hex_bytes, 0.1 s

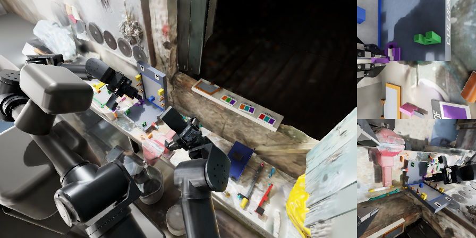R -5 580 427, -34 60 72, 68 -37 63, 107. L -227 766 794, 33 85 40, -76 -1 65, 10. Camera 824, 0 77 64, 100 0 0

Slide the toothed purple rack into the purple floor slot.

8008008008008008000008037EB7FF800800800FFF
